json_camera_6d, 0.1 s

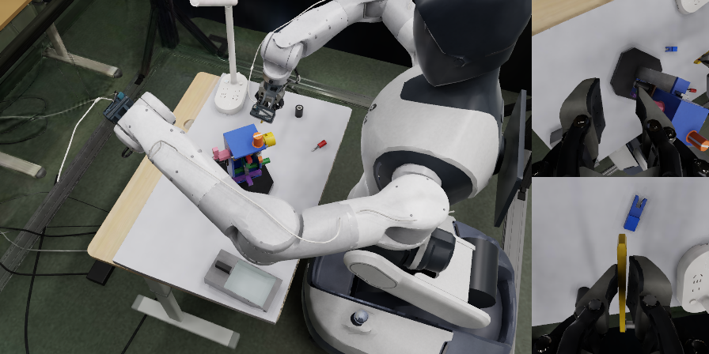R 0 -199 1455, -18 60 78, -91 -40 10, 7. L -253 -98 1132, -9 2 100, 64 -77 7, 29. Camera 1244, 0 -54 -84
{"right": {"position": [0.000, -0.199, 1.455], "rotation": [-0.371, 0.691, -0.621, -0.911, -0.402, 0.096], "gripper": 0.007}, "left": {"position": [-0.253, -0.098, 1.132], "rotation": [-0.764, -0.643, -0.060, 0.639, -0.766, 0.070], "gripper": 0.029}}

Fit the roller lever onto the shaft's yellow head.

{"right": {"position": [0.001, -0.196, 1.426], "rotation": [-0.321, 0.681, -0.658, -0.914, -0.404, 0.028], "gripper": 0.000}, "left": {"position": [-0.248, -0.094, 1.130], "rotation": [-0.791, -0.608, -0.063, 0.609, -0.793, -0.001], "gripper": 0.029}}
